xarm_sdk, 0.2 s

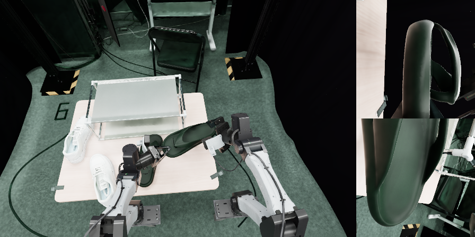R 295 -135 212, 58 44 -68, 60 33 73, 97. L 251 72 157, 46 -86 -23, 5 -24 97, 15. Camera -89 42 995, 51 -3 -86, -8 -100 -1
right.set_servo_cartesian([294.6, -134.7, 211.8, 133.2, -3.9, 123.4])
right.set_gripper_position(841)
left.set_servo_cartesian([251.2, 72.1, 157.3, 103.3, -4.0, 27.2])
left.set_gripper_position(127)

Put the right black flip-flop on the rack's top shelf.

right.set_servo_cartesian([272.2, -115.3, 241.7, 107.5, -6.5, 134.0])
right.set_gripper_position(850)
left.set_servo_cartesian([248.9, 73.5, 177.5, 99.8, -1.2, 26.2])
left.set_gripper_position(0)
